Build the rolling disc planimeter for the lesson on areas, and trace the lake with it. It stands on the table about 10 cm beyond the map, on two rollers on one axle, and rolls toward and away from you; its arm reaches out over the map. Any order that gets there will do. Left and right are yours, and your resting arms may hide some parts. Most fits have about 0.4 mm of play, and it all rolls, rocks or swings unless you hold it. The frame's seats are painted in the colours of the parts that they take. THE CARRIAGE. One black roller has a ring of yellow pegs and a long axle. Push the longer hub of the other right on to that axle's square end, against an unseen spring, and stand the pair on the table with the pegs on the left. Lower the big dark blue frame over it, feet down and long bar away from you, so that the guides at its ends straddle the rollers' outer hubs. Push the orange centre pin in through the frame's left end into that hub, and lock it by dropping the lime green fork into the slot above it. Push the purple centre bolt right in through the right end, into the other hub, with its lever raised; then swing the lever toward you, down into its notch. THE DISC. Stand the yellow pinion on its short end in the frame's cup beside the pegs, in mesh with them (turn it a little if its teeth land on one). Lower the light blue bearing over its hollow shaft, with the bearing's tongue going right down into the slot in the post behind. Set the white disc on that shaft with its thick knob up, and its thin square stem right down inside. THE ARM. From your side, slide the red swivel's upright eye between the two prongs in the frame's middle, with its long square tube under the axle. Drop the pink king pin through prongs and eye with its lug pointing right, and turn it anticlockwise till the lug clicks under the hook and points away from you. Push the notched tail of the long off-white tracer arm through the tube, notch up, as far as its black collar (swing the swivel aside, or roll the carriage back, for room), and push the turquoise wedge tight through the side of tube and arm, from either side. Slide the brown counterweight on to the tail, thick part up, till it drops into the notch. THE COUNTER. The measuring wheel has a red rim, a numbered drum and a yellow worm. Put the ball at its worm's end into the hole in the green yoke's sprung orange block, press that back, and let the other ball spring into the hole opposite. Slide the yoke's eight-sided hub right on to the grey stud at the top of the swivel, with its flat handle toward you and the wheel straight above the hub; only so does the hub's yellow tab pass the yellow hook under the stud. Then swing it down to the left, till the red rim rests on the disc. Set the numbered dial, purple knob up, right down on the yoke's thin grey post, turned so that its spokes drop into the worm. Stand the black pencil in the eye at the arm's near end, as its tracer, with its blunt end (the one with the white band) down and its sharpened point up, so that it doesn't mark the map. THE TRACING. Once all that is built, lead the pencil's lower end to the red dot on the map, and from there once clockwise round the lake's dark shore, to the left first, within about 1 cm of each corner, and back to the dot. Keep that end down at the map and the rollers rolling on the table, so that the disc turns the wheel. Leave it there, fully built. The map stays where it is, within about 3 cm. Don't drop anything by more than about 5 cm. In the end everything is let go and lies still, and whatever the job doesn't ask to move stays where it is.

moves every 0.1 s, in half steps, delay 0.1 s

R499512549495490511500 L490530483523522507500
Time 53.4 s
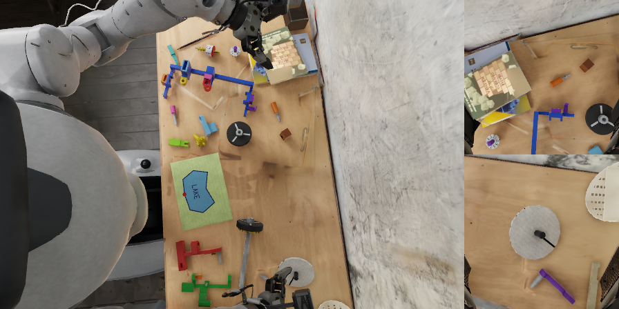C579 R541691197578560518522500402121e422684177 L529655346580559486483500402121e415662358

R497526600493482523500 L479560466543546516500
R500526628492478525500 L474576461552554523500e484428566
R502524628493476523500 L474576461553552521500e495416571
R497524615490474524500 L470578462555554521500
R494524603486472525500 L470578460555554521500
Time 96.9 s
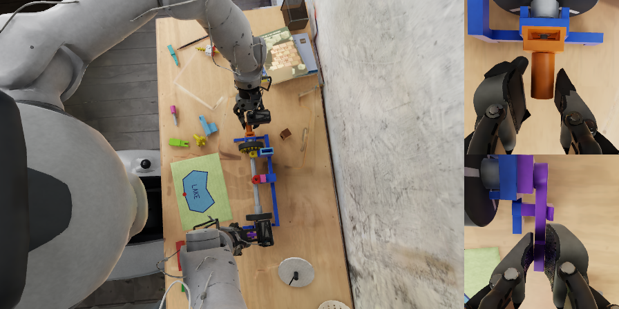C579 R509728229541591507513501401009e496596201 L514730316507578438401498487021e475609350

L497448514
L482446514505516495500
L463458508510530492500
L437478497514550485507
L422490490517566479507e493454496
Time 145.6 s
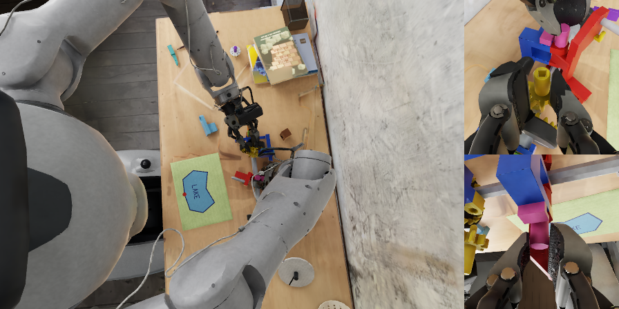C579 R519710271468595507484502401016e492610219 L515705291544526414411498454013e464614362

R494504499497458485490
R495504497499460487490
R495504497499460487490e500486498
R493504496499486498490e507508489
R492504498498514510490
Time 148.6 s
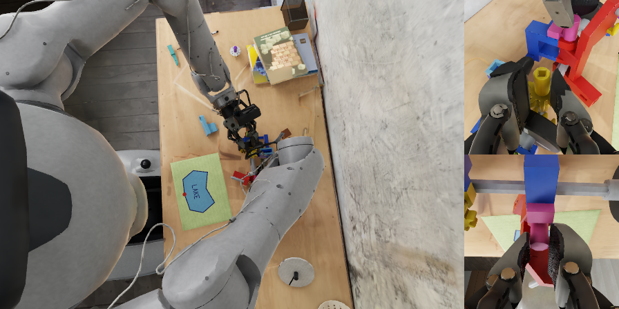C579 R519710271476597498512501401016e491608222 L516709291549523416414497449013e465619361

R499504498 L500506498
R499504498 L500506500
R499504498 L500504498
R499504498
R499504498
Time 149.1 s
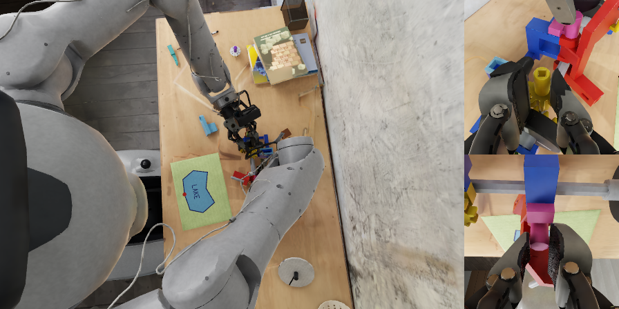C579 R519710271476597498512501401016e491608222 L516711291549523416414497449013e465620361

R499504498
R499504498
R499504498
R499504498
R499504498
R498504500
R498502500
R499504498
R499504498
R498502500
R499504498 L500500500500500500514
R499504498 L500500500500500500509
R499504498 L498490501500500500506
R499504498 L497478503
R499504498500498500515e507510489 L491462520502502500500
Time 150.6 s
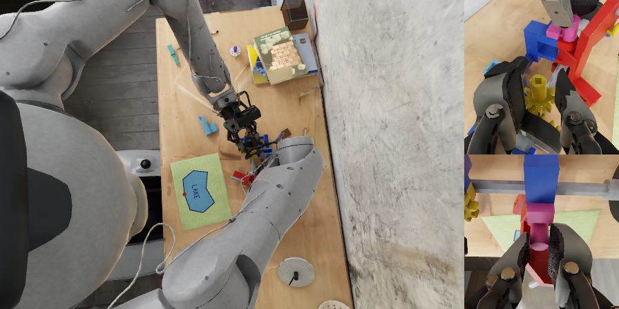C579 R519710271476597498512500401016e491608221 L516709290549523416414496449022e464619361

R499504498500498500515e507512487 L483452537504502499500
R497478497502496500513 L471468543520514492513
R500446498504492499500 L462486538534528487513
R516448494513472491500 L458502537550540481528e480434514
R521468489520454484500 L454514538558548479521e484428506
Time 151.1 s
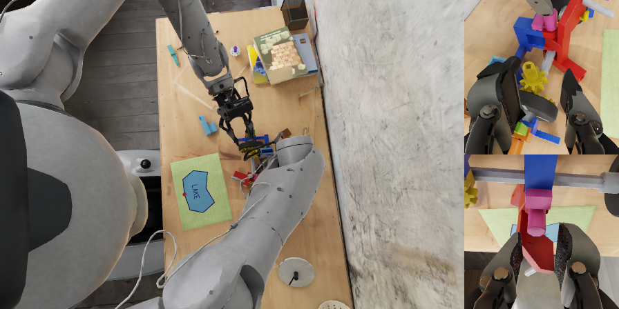C579 R519706270478598498519503402030e492605218 L508703298537536414407510464036e460606365

R521486480523442481505 L454514536561550477532
R524490479525434479505e515470436 L454514536561552477522
R524496477525432479505e514476433 L451514534561552477533
R521498482529432480500 L450516535561552477522
R521504480525438481500 L447516535560552479526e513432454
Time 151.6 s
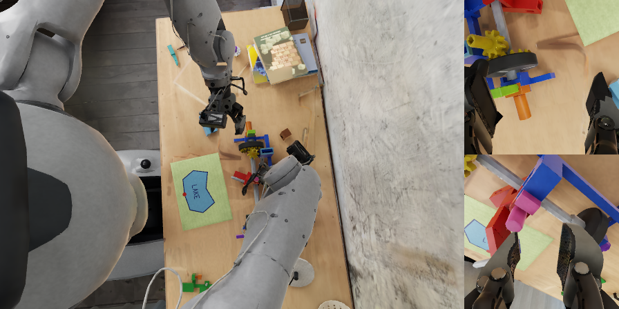C579 R524704267491599510565514426035e494596207 L496708306513572431407533516079e461589362

R522508476523442481500 L448516535563552478516e517440446
R524526477526434477500 L447516531560552479509
R525542473530426476500 L446516530560554481500
R519570474525432479500 L447518531558550483500
R518586476523442483500 L450518527553546484500
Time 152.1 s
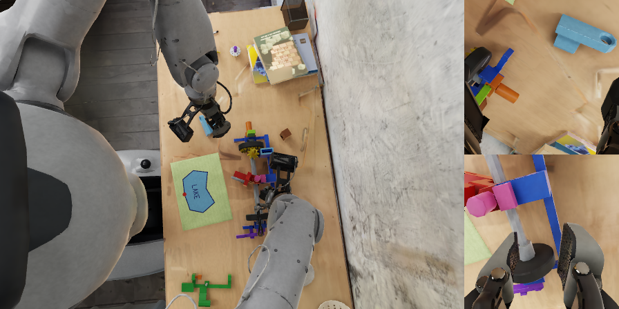C579 R530711262497594534599507489036e496596197 L483714316509598481438520576105e469576344

R509556488513468491500 L457538518540538487500
R506522493502494499500 L462558512530530493500
R505496505 L476542507516514500500
R505496505 L488516499e508520502
R503496507 Le497504512
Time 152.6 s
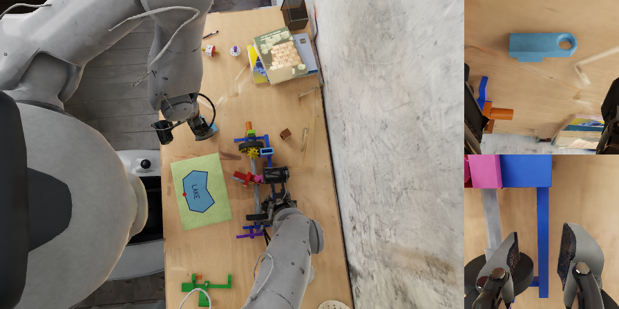C579 R532720259494591540600503508036e498604195 L475722319515599506461501592105e479583330

R503496507
R503498503
hold
hold
hold
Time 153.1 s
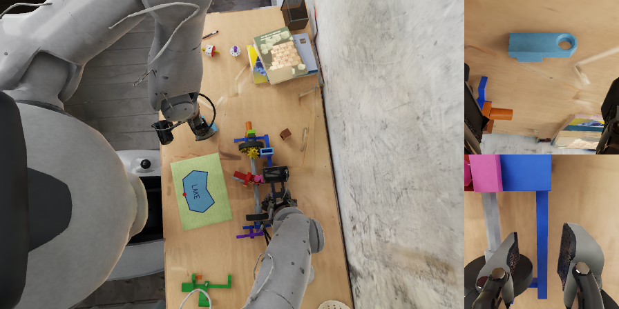C579 R532720260495591541600502508036e498605195 L475722319516599506460501592105e479584331

hold
R502518500499498498500 L504524501
R502536499 L504546501500502498500
R498550500 L500554498
R498552500 L497548497
R498532501500500500464 L500538498
R496512501500500500464 L500530498
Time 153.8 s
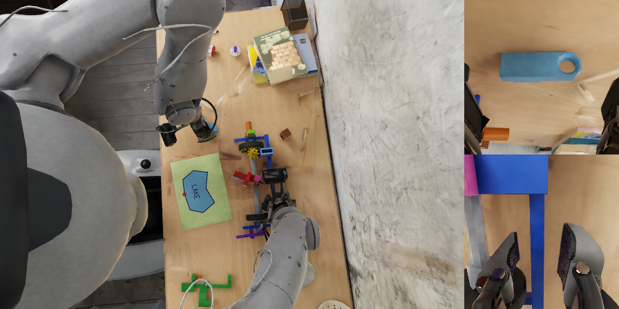C579 R532729259495591540600501509030e498611197 L476732320517598507461500592105e482594331

R496504499500500500477 L499518496
R492506500500500500488 L499510496
R492506500500500500488 L501506496498500500460
R492506498500498502488 L500502498500500500460
R492506498 L499500498500500500460
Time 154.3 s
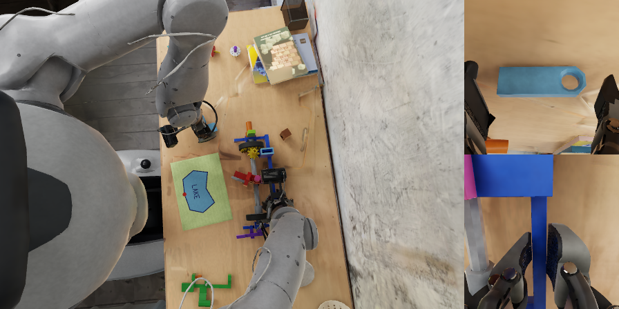C579 R532729260496591540600501509013e498612197 L476736320517598506461501592085e483598331

R492506500 L500500498500500500460
R492506500 L499500498500500500460
R492506498 L499500498500500500460
R492506498 L498478500
R492506498 L500454500
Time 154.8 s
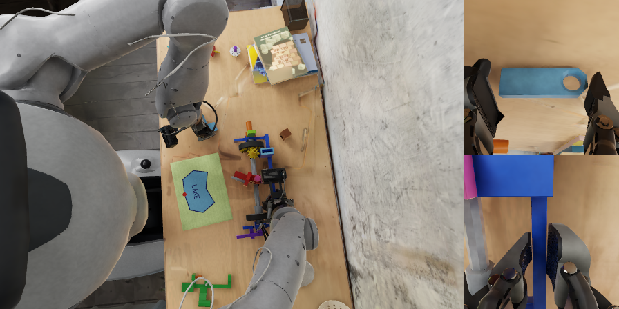C579 R532729260496591540600501509013e498612197 L476735320517598506461501592076e483596331

R492506498 L506442501498498501490
R492506500 L508444502e474438523
R492506498 L530438495483482510490e454424545
R492506498 L550432479464468520490
R492506498 L588426478456456522490
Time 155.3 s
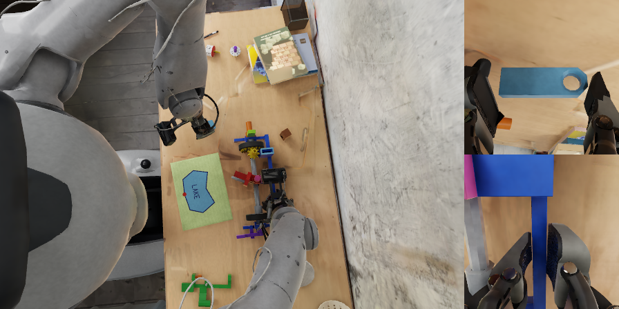C579 R532729260496591540600501509013e498612197 L477722317507600497454506588076e477583337

R492506498 L592428475450450527490
R492506498 L596434476448448527490
R492506498 L593440473448448527490
R492506498 L589452472447448531490
R492506498 L587462471447450531490
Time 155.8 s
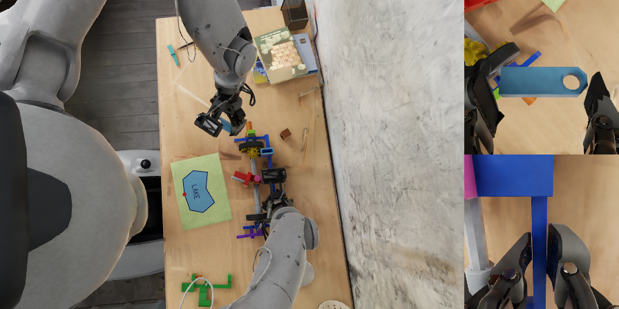C579 R532729260496591540600501509013e498612197 L497705309491587452417521552076e467580350

R492506498 L587474473447450531490
R492506498 L583480472447450533490e512594526
R492506498 L576488473451452532490e510596517
R492506498 L573492470452454530490
R492506498 L551504467467470519490
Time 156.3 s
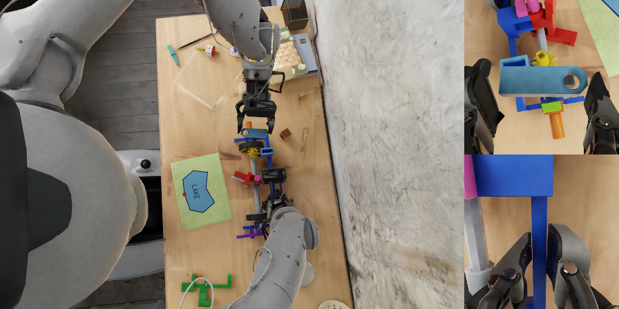C579 R532729260496591540600501509013e498612197 L518697300501553415400506502076e470599356

R492506498 L526518467483484510490
R492506498 L511520462493494504490
R492506498 L505526460
R492506498 L504516476
R492506498 L502504492
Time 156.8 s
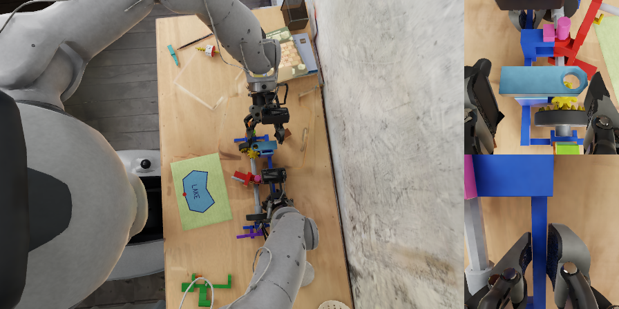C579 R532729260496591540600501509013e498612197 L523701292507543410400498491075e473609353

R492506498
R492506498
R492506498
R492506498
R492506498
R492506498
R492506498
R492506498
R492506498
R492506498
R492506498
R492506498 L498506500501500502490
R492506498 L499510498
R492506498 L497514497501500504490
R492506498 L497514497
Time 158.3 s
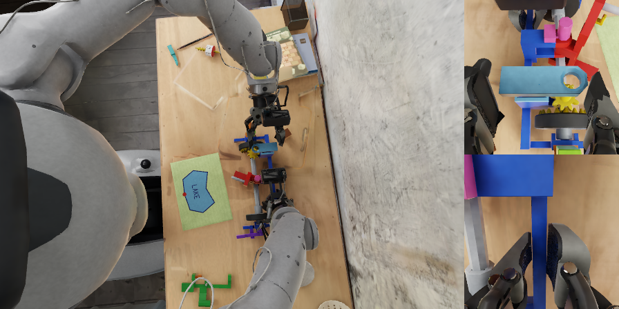C579 R532729260496591540600501509013e498612197 L524702291507543410400498491075e474610352

R492506498 L497514497
R492506498 L497512497
R492506498 L498510500
R492506498 L498508500
R492506498 L498510500
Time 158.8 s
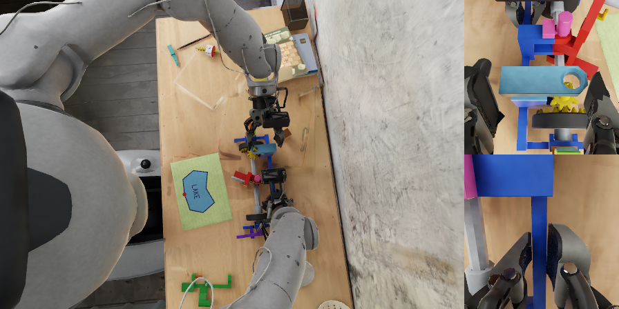C579 R532729260496591540600501509013e498612197 L523705291507543410400496491075e474612351

R492506498 L498512500
R492506498 L498514500
R492506498 L498514500
R492506498 L498514500
R492506498 L498514500
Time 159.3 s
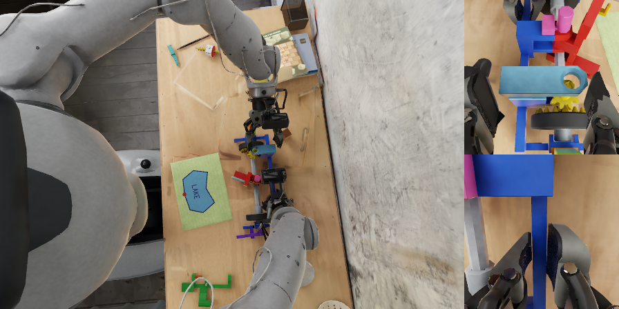C579 R532729260496591540600501509013e498612197 L523707291506543410401496491075e475614350

R492506498 L498516500
R492506498 L498516500
R492506498 L496520501502500499490
R492506498 L493522504504500499490
R492506498 L493522504
